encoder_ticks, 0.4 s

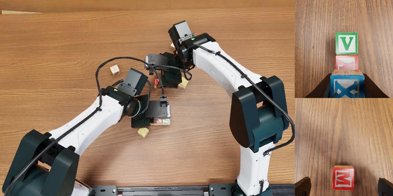R joints 23 125 98 -50 -28 -64, 404 -1 69, 1 51 -86, 100 -1 1, 69. L joints -29 97 55 -34 26 58, 254 25 59, -1 -50 -87, -100 0 1, 29. Camera 68 36 788, 33 1 -94, -2 -100 -2
2304,3471,3162,1480,1732,1315,69,1722,3150,2679,1664,2340,2708,29

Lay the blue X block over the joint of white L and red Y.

2308,3490,3105,1539,1737,1324,70,1717,3160,2670,1684,2336,2701,19
